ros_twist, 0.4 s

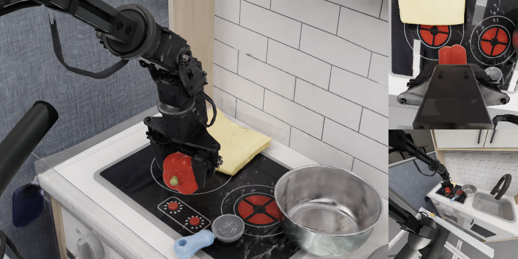R 287 72 58, 16 1 -99, 20 -98 2, 44. Camera -101 -359 512, 56 60 -57, 73 -68 0

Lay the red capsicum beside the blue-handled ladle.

twist: {linear: {x: -0.024, y: -0.014, z: -0.018}, angular: {x: 0.00, y: 0.01, z: 0.00}}
gripper: {position: 0.000}
